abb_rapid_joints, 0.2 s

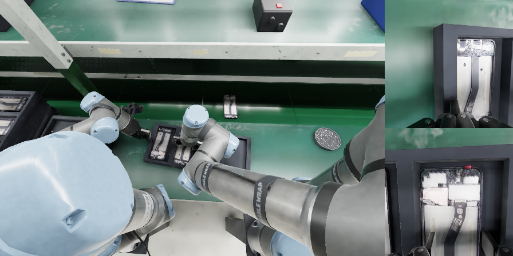R joints -32 -101 -130 -30 94 65, 346 66 34, 2 16 -99, -12 -98 -16, 58. L joints -57 -90 -135 -62 71 42, 371 244 50, -5 -42 -91, -11 -90 42, 0. Camera 80 -2 762, 45 6 -89, 6 -100 -3
T_ROB_R: MoveAbsJ [-31.9,-101.4,-130.1,-29.9,93.8,65.3], vmax, fine, tool0;
T_ROB_R: g_MoveTo 57.7;
T_ROB_L: MoveAbsJ [-57.5,-89.6,-135.3,-61.8,71.0,42.3], vmax, fine, tool0;
T_ROB_L: g_MoveTo 0.0;

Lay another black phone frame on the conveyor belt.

T_ROB_R: MoveAbsJ [-31.6,-102.1,-129.5,-29.8,93.8,65.5], vmax, fine, tool0;
T_ROB_R: g_MoveTo 57.9;
T_ROB_L: g_MoveTo 0.2;
